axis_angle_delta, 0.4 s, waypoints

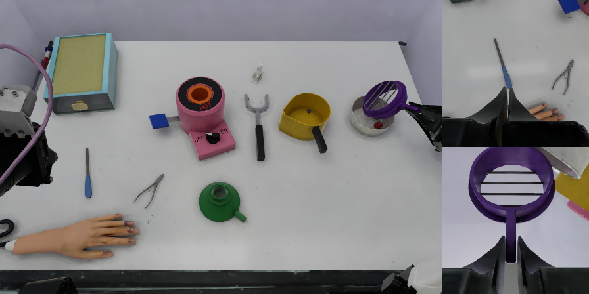R 413 -437 131, 78 51 -37, -62 60 -50, 10. L 247 318 221, 82 -6 -57, -8 -100 0, 0. Camera -35 16 727, 51 -1 -86, -1 -100 1

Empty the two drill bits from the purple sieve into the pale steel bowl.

right position: -0.4 0.6 0.6; rotation: 0.49 -0.61 0.62 3.3; gripper: 0.0
left position: 0.0 0.0 0.0; rotation: -0.61 -0.54 -0.57 0.1
